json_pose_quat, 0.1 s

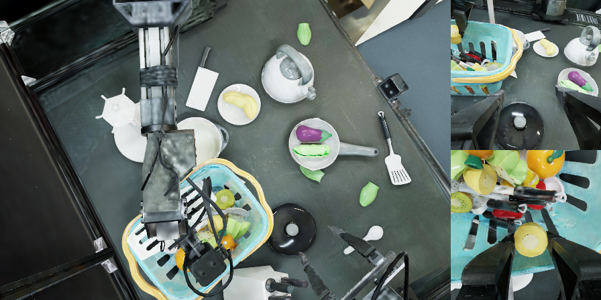R 255 12 126, 12 4 -99, 98 14 12, 32. L 54 175 173, 16 -93 -34, -97 -21 12, 59. Camera 162 39 759, -9 -15 -99, -86 50 0
{"right": {"position": [0.255, 0.012, 0.126], "rotation": [0.032, 0.652, 0.755, 0.052], "gripper": 0.032}, "left": {"position": [0.054, 0.175, 0.173], "rotation": [0.398, 0.659, -0.487, 0.413], "gripper": 0.059}}

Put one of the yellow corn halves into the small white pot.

{"right": {"position": [0.216, 0.010, 0.183], "rotation": [-0.044, 0.648, 0.755, 0.090], "gripper": 0.000}, "left": {"rotation": [0.398, 0.658, -0.488, 0.414]}}
